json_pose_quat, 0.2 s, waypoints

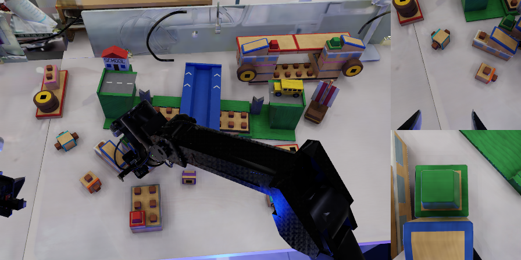R 386 106 26, 36 35 -87, 70 -72 0, 31. L 258 315 176, 67 -19 -71, -26 -96 1, 42. Camera -2 0 710, 56 -2 -83, -2 -100 1
{"right": {"position": [0.386, 0.106, 0.026], "rotation": [0.098, -0.895, -0.362, -0.240], "gripper": 0.031}, "left": {"position": [0.258, 0.315, 0.176], "rotation": [0.053, 0.918, -0.121, 0.374], "gripper": 0.042}}

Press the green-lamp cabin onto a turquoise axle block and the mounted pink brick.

{"right": {"position": [0.385, 0.104, 0.044], "rotation": [0.098, -0.895, -0.364, -0.238], "gripper": 0.000}, "left": {"rotation": [0.054, 0.918, -0.122, 0.374], "gripper": 0.044}}
